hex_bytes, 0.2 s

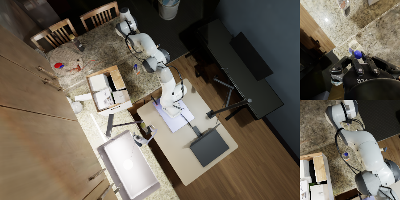R -199 1347 951, 1 100 -2, -100 1 5, 31. Camera 1631, 0 97 23, 100 0 0

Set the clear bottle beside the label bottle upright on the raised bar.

8047F67D7804806806F1F
